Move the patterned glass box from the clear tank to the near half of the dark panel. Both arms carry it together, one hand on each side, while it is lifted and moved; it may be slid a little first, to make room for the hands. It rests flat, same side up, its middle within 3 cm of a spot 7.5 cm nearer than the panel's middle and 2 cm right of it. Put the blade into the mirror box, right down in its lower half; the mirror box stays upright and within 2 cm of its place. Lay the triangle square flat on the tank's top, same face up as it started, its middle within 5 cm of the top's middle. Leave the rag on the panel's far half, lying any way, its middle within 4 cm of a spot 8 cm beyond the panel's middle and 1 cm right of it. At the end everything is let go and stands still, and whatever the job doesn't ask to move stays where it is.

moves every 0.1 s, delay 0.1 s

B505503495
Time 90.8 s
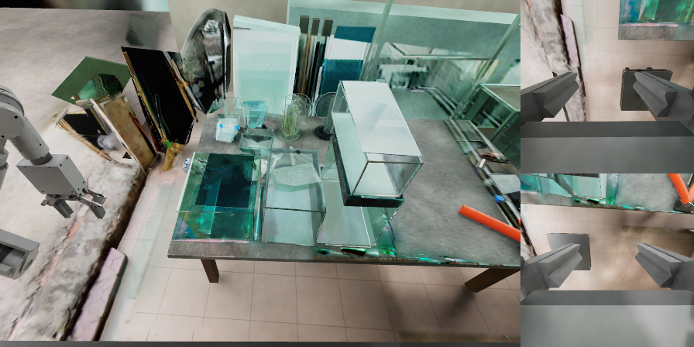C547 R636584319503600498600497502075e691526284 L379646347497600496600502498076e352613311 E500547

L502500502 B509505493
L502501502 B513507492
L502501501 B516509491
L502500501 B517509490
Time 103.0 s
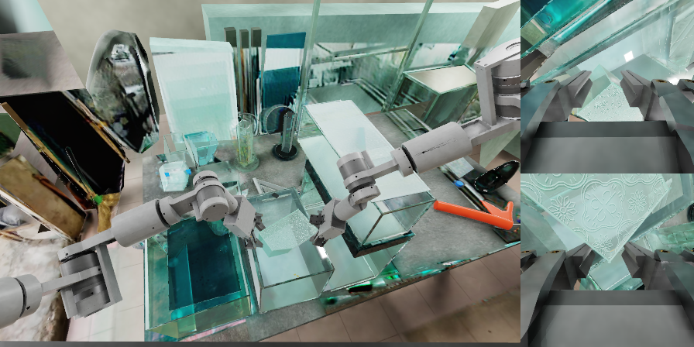C546 R548689362489595528524475594040e615557350 L502689357537592511519481596043e407624310 E500547

R498487499 L502486501
R498492499 L502492501
R498498500 L501497501
R498500499 L501499500
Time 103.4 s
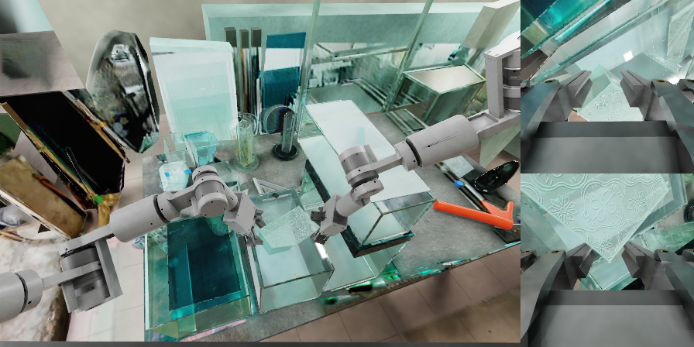C546 R548685362489595528524475594041e615554350 L503685358537592511520481596043e406623312 E500547

R497500499 L502499500
R497499499 L502499500
R497499499
R498500499
R498500499
R497500499
R497499499
R498499499
R498500499
R497500499
R497499499
R487500496 L491499497
R477500492 L481499493
R466500488 L470500490
R458500486 L463500488
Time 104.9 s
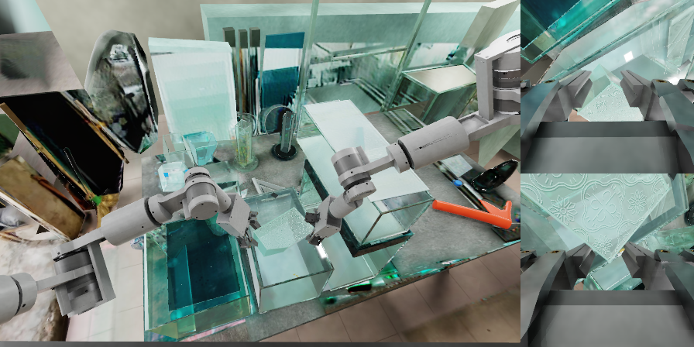C546 R542685360489595528524475594041e610556350 L497685355537592511520481596043e401625310 E500547

R456500484 L460501487
R456500484 L460501486
R455501484 L460501486e471512477
R456501483 L460501486e472511475
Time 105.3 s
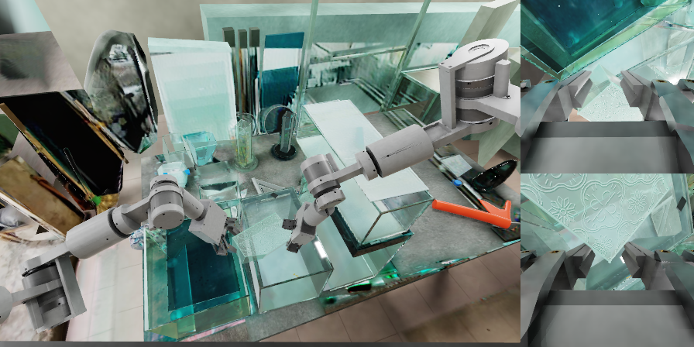C546 R524686355489595528525475594041e594560349 L479685350537592511520481596043e386629303 E500547

R456500483 L460502485
R456500484 L460501486
R456500484 L460501486
R456500484 L460501486
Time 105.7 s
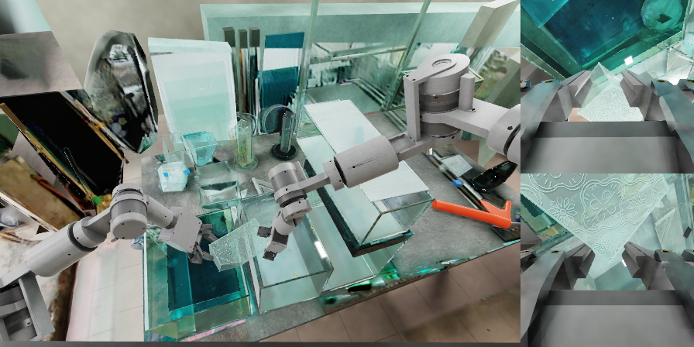C546 R507686349489595528524475594041e578564344 L462685344537592511520481596043e372632293 E500547

R456500484 L460501486
R456500483e468517480 L460501485e472501472
R457502483e469519478 L461502486e474500470
R458504484 L463504486
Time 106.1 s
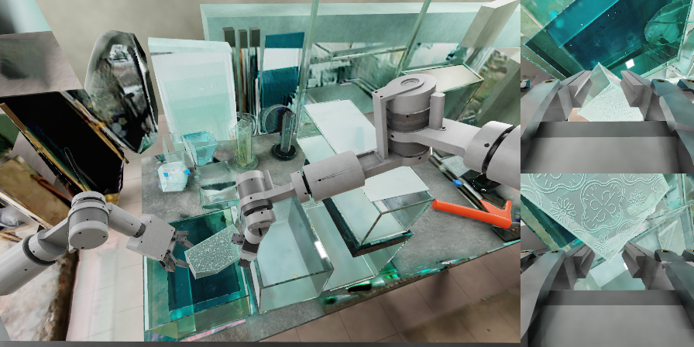C546 R489686343489595528524475594041e564570337 L444686338537592511520481596043e358632283 E500547

R469513488 L474513489
R479521490 L484521494
R489522494 L493522497
R495522496e500525489 L499521499
